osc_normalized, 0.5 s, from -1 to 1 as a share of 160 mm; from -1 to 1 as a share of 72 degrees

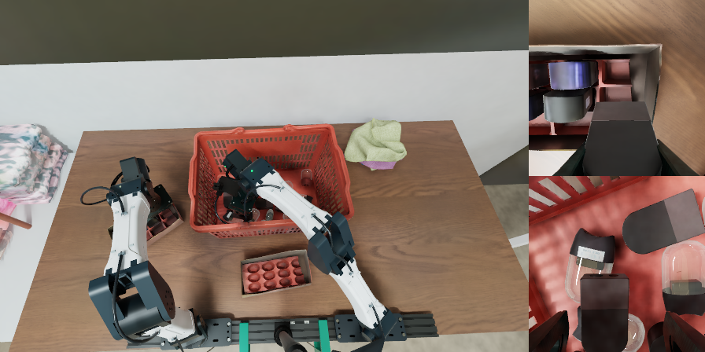R 371 125 91, 1 29 -96, 94 -32 -8, 58. L 352 378 135, 23 14 -96, 58 -82 2, 36. Camera 46 59 916, 46 -2 -89, -3 -100 0

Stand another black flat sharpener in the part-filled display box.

[-0.019, 0.039, -0.200, 0.005, 0.042, 0.008, -0.29, 0.039, 0.023, -0.205, -0.012, 0.043, 0.001, 0.45]
